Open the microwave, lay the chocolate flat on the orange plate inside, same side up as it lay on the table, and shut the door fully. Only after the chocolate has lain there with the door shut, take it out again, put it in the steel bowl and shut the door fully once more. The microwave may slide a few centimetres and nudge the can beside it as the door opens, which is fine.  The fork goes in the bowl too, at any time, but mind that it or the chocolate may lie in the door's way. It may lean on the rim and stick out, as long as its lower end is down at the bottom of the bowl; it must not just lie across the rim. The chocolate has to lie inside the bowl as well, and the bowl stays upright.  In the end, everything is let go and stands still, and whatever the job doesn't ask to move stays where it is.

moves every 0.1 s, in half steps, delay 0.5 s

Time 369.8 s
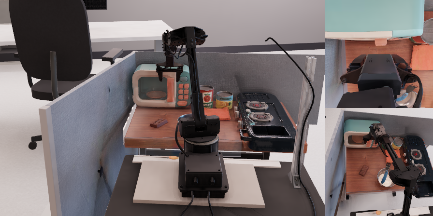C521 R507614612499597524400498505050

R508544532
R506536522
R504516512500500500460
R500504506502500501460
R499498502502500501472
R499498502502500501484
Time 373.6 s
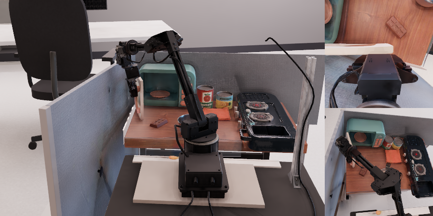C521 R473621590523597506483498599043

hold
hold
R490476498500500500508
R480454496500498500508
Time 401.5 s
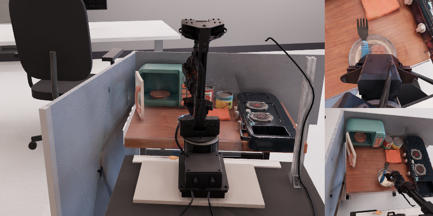C521 R531631561518589541409499542031

R499502502504500502506
hold
hold
hold
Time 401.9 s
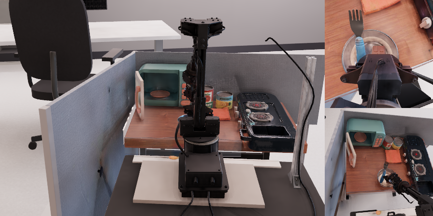C521 R532636560518590540409500542033

hold
hold
hold
hold
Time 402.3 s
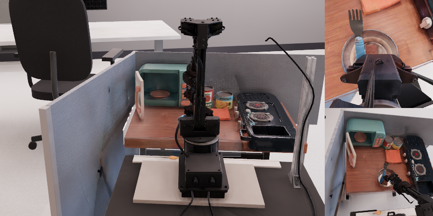C521 R532636560518589541409499542040

R497480497
R496460494
R482436507497510501476
R464422524497520503476
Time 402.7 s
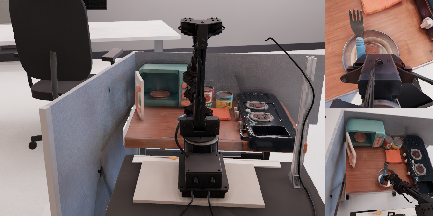C521 R532636560518589542409499542040

R434420555498528506486
R416424571497538507500
R405430577494538508500
R401442571492536510500
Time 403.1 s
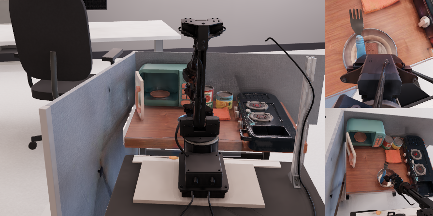C521 R532633558518591537410500544036

R396444567494530508500
R396448561494524508500
R389452553495514507500
R387456548496510505500
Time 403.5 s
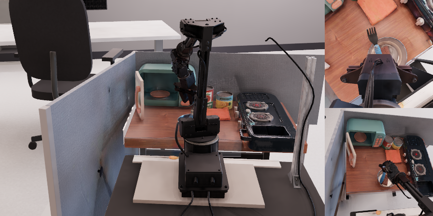C521 R521618568524593529425499566017

R383476546499504502500
R386494545501500498500
R402518541502498494500
R415534538505498493500
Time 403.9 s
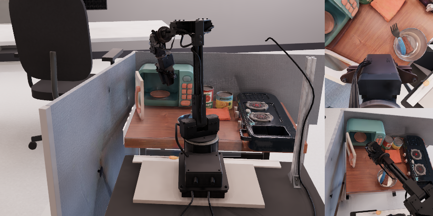C521 R502607581524595519442498581017

R442532525503498493500
R460526518502498494500
R478512506
R489502500
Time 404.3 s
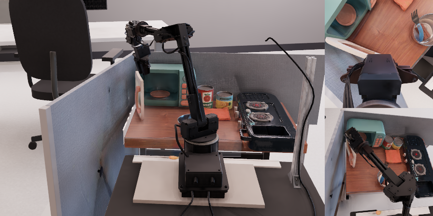C521 R481602591524596518446498584017

R493494495
R495494496
R495494496
R493494495
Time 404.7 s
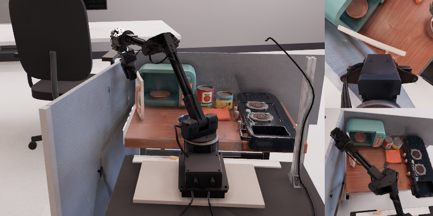C521 R472608597527594520446498584017

R495494496
R496498498
R498498499
hold
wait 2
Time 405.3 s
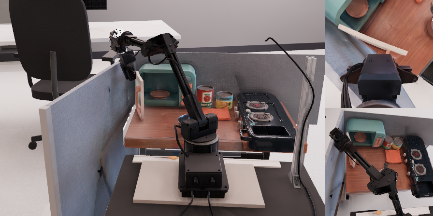C521 R471609597528594520446498584017

R508516501500498500500
R516532503500496500500
R537524505500484500500
R554506505500476500500
R572492515502466501500
R581492523502458501500
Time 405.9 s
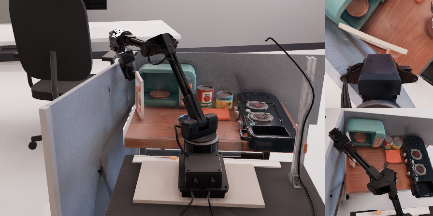C521 R471609597527594520445498584017

R580496531502456501500
R577496539501458503500
R566498545501460503500
R560500547501462503500
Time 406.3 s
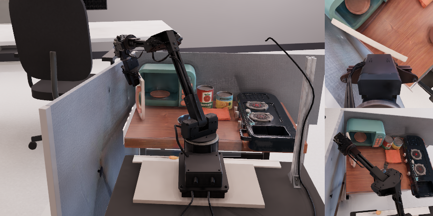C521 R476614597525594523433499574017

R551498554501462503500
R545500558501462503500
R535502556501468503500
R527504550502474501500
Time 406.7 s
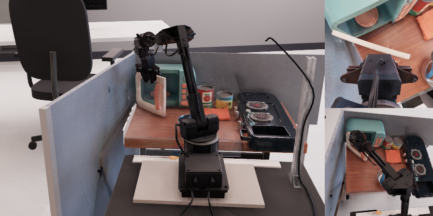C521 R491613604517593531412500548017

R518504536502484501500
R509506521499492502500
R507504514497494501500
R507504514499494502500
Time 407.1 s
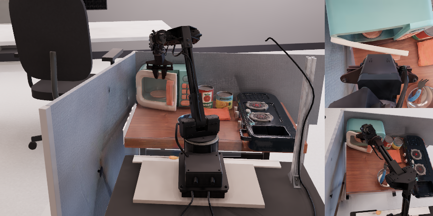C521 R500612613507594535402500520017

R508506508
R507504505
R506504502
R507504503
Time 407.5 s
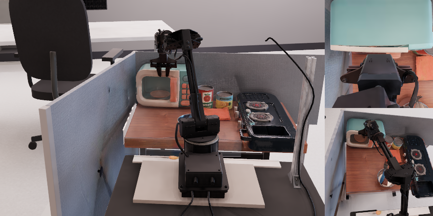C521 R502612620503593537400500508017

R507504503
R507504503
R506504502
R506502502
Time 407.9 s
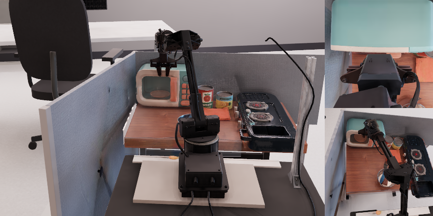C521 R502612621502593536400500506017

R504502502
R504502502
hold
hold
hold
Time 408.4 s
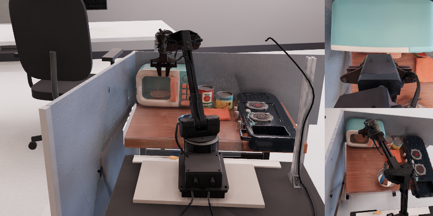C521 R502612621501593536400499506017

R500496485500500500534
R499496467500500500534
R513482438496500500522
R520462415496498500505
R532454409496500500500
R538454410493500501500
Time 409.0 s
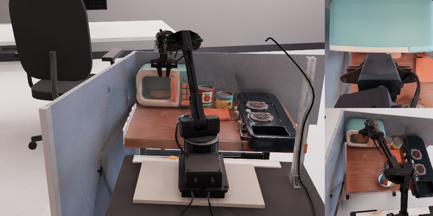C521 R502612621501593536400499506023

R529466432493500501500
R518476451
R503486471
R495492485
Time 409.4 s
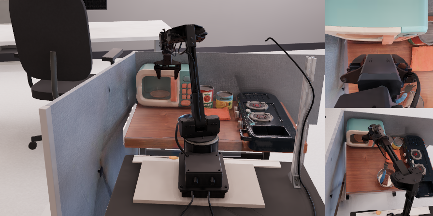C521 R507611609502595532400500506050

R493496491
R493496491
R493496491
R493496491
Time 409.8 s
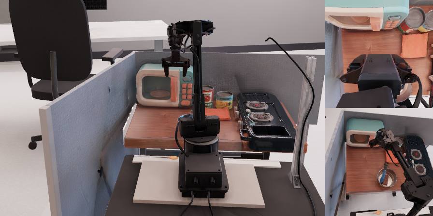C521 R513606599502595530400500507050

R494496493
R495498496
hold
hold
hold
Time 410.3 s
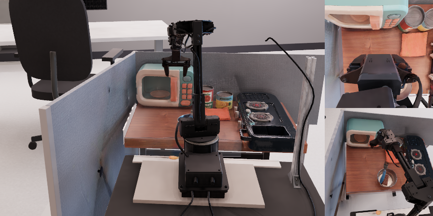C521 R513605598502595530400500507050

hold
hold
hold
hold
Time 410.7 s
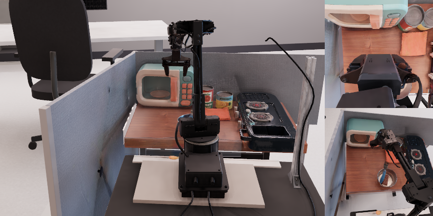C521 R513605597502595530400499507050

hold
hold
hold
hold
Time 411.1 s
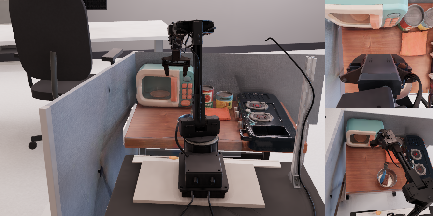C521 R513605597502596529400499507050

hold
hold
hold
hold
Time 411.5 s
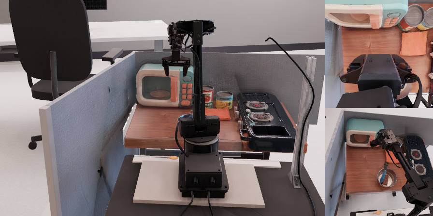C521 R513605597502596529400499507050

done
